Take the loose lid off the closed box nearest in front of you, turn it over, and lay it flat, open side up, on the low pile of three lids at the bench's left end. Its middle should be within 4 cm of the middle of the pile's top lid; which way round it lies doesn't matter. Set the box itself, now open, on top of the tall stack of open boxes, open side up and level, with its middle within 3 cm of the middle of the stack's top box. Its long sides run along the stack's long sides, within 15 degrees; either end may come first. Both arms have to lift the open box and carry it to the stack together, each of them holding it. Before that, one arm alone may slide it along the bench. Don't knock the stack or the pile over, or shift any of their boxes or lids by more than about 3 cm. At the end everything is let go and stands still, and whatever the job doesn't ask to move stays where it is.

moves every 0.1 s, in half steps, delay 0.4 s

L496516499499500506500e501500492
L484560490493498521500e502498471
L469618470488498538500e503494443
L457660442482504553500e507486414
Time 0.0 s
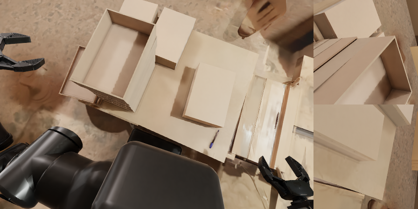C579 R618659232501557582600501498103e542639144 L391626331565558549559502420104e378626229

L449682409475510563500e508474396
L453682378474520567500e510458385
L460668350474530565500e516442380
L472642332472538557500e518428384
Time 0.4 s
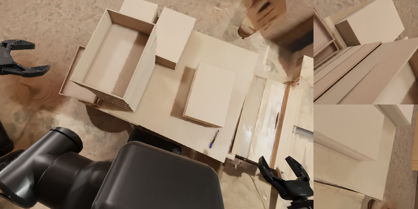C579 R618659232501557582600501498103e542639144 L384645327547575546558514419104e378624220

L486612330473540545500e520422398
L496584345475538534500e522424418
L504558372479530521500e519436438
L505532416487518510500e513458464
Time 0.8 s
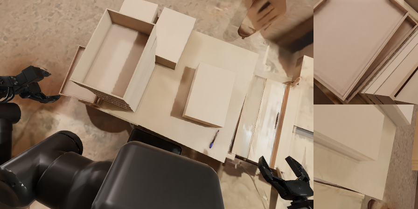C579 R618659232501557582600501498103e542639144 L375680298509596526526523406104e381614198

L502512461495506505500e505480483
L500502488
hold
hold
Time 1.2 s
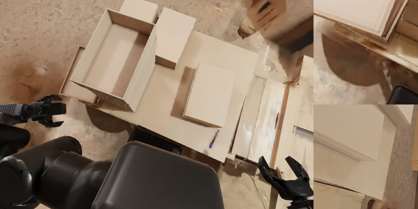C579 R618659232501557582600501498103e542639144 L375690278499599515505515401104e384604187

hold
L504506499e500500500
L512520500502506502500e504502497
L528538500507514503500e509506493
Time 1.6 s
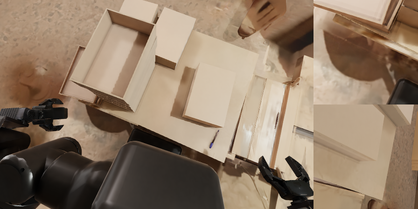C579 R618659232501557582600501498103e542639144 L375690277498599514505514401104e385603185

L550556498513520504500e514508488
L574568493514526502500e520510485
L605572486516532498500e524510482
L631570482519536493500e525510482
L662562473520540487500e529510479
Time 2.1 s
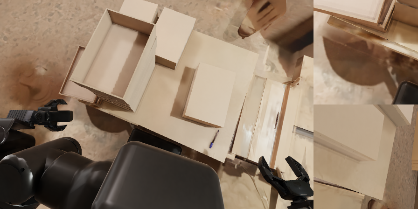C579 R618659232501557582600501498103e542639144 L380697278496598521495521402104e387603184

L684548463521542480500e531510479
L699532455523542476500e531508479
L704514446520540473500e531506481
L699496438518536471500e529504481
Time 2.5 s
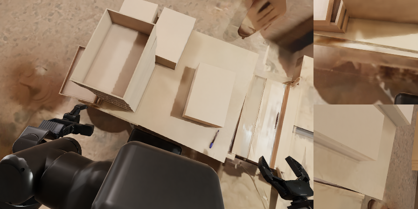C579 R618659232501557582600501498103e542639144 L410711275509592537468538413104e392605180

L681480441518530471500e526502484
L655472445514526474500e522500486
L617474455511520480500e517500489
L567482473506510487500e511500494
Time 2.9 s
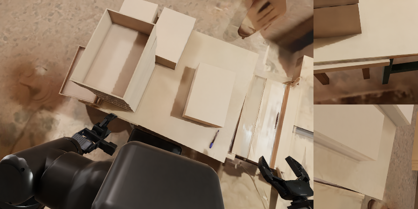C579 R618659232501557582600501498103e542639144 L450713266538581545454559433104e398607176

L526492488501504494500e504500497
L506500497
hold
hold
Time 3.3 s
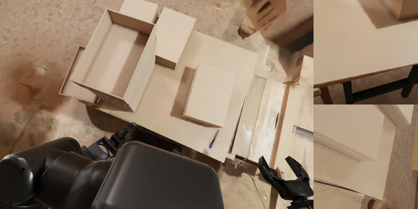C579 R618659232501557582600501498103e542639144 L470708258552572545455569443104e401607175

hold
L509500505500498498500e502506502
L527500518504492489500e505520507
L554500536509486478500e508542515
L580504548510482470500e512562526
L598502559513480466500e516580540
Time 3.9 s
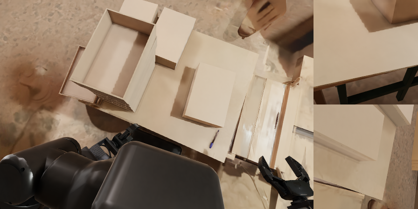C579 R618659232501557582600501498103e542639144 L471708258553572545455569443104e401609175

L609502562514480463500e520588551
L615502559517480465500e526594563
L616504553517482469500e530594574
L612506541520488475500e533590584
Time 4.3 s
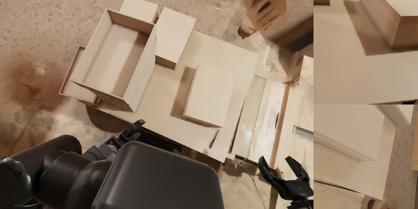C579 R618659232501557582600501498103e542639144 L485709268558557558478580444104e404618180

L601508535526494484500e537584591
L584510531529498491500e538574597
L567506530532500499500e536564600
L549504531535504505500e534552598
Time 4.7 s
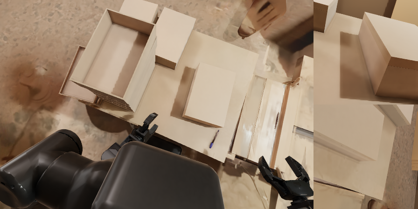C579 R618659232501557582600501498103e542639144 L508710278558533574507589455104e411637195

L537498533540506508500e533540592
L522496535538506512500e529530582
L515492530534506511500e523520569
L506492527528506508500e516514552
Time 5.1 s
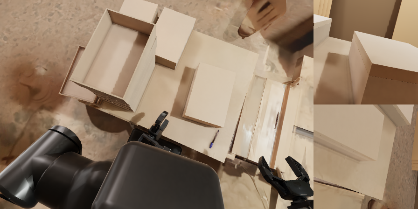C579 R618659232501557582600501498103e542639144 L518711283557517580508596474104e417648210

L503496518517504505500e509506533
L500498510507502503500e502502516
hold
hold
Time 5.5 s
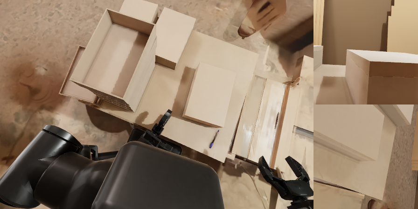C579 R618659232501557582600501498103e542639144 L521710289559501580501600498104e421653223

hold
hold
R500504510500496502500e508500501
R494516537503486504500e533502505
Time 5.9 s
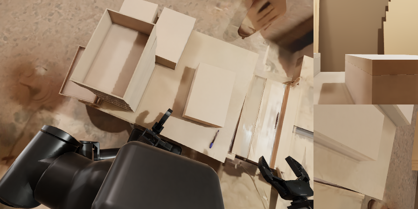C579 R618659232500557582600501499103e545639144 L521710289560500580500600500104e422654226

R485532571505474507500e564500508
R476550595504464512500e592496516
R469568600498460514500e611490523
R466582590492458515500e620480530
R470594565486460512500e621468534
R483600535479466507500e613458535
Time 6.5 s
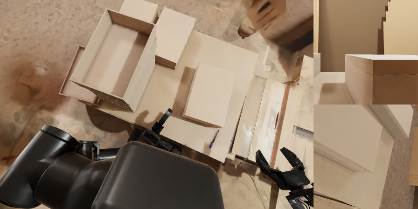C579 R615665244484555582599506515103e554638146 L521710290560500580500600500104e422654226

R499598506474472504500e601452535
R514584486476480500500e582454532
R523564476479488497500e560460523
R517538479486494498500e537474514
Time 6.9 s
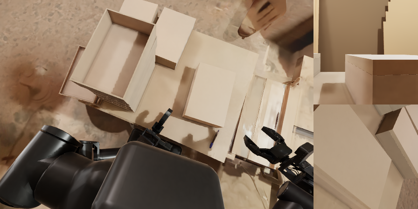C579 R609685258456560567589518542103e578631152 L521710290560500580500600500104e422654226

R509516491494496499500e515490508
R504504499
hold
hold
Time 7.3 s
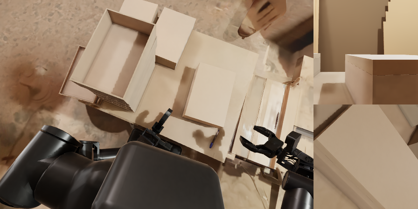C579 R612696255452568556586522546103e590625156 L521710290560500580500600500104e422654226

hold
hold
R498504502e500502502
R494514513504496501500e502508514
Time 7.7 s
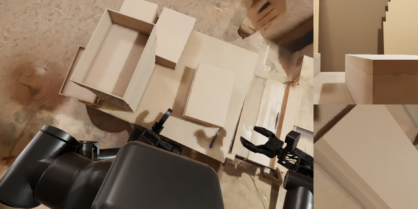C579 R613696255452568555585523547103e591625158 L521710290560500580500600500104e422654226

R488528526508490501500e507514531
R481542535510486500500e511516547
R478548538512482500500e515518558
R482548537514480498500e516514566
R489546532513478494500e519510572
R496540525510476488500e520504574
